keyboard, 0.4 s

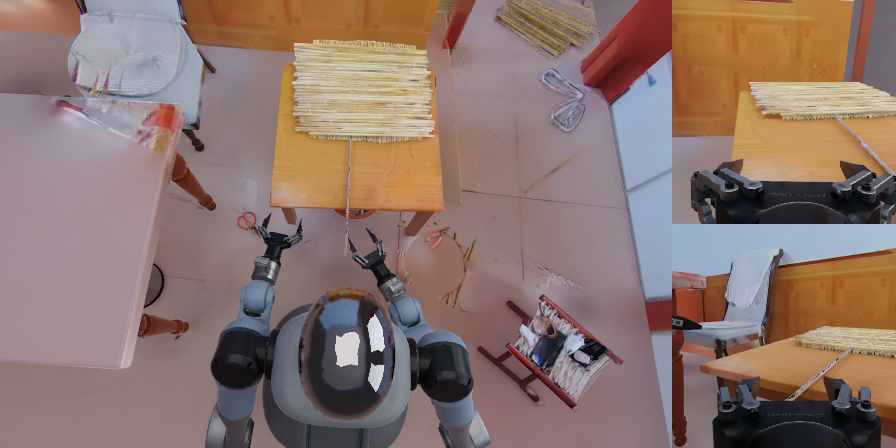R 79 1191 327, -49 6 87, 87 1 49, 70. L -164 1147 382, 21 28 94, 98 -1 -21, 104. Camera 1706, 0 96 29, 100 0 0

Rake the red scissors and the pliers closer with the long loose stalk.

R> a25 f8 s6 i2 q3 j1 x1
